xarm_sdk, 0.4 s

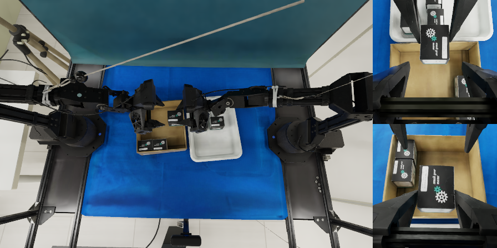R 45 27 173, -7 75 -66, 99 10 1, 47. L 36 89 208, 6 -67 -74, -99 -10 1, 70. Camera -172 -2 802, 28 1 -96, 3 -100 0
right.set_servo_cartesian([44.5, 26.9, 172.5, 179.5, -48.9, 96.1])
right.set_gripper_position(576)
left.set_servo_cartesian([36.5, 89.5, 208.4, 178.9, -42.5, -83.3])
left.set_gripper_position(850)

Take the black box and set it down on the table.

right.set_servo_cartesian([44.2, 26.7, 173.9, 179.5, -49.0, 96.1])
right.set_gripper_position(534)
left.set_servo_cartesian([39.9, 72.5, 180.3, 178.9, -42.9, -83.5])
